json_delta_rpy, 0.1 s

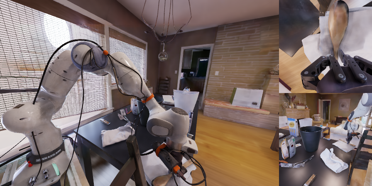R 423 -447 35, 0 0 -100, 28 96 0, 22. Camera 25 -601 544, 69 69 -23, 71 -71 1

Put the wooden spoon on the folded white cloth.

{"arm": {"grip": 0.00}}
